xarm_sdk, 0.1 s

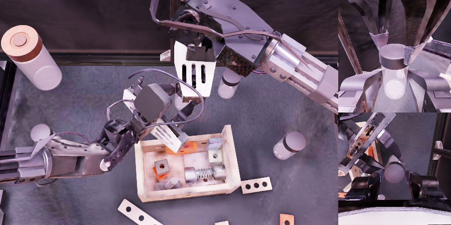R 264 -29 209, -1 2 -100, 100 -1 -1, 43. L 266 -28 160, 69 -69 -21, -71 -70 -3, 35. Camera -6 5 752, 36 0 -93, 0 -100 0
right.set_servo_cartesian([264.1, -29.2, 209.4, -179.3, -1.0, 89.6])
right.set_gripper_position(695)
left.set_servo_cartesian([266.2, -28.4, 159.7, -171.7, -77.6, -53.5])
left.set_gripper_position(570)

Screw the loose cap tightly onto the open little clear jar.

right.set_servo_cartesian([264.4, -29.2, 211.6, -179.6, -1.5, 89.5])
right.set_gripper_position(644)
left.set_servo_cartesian([265.9, -26.3, 154.1, -171.7, -76.4, -53.5])
left.set_gripper_position(0)
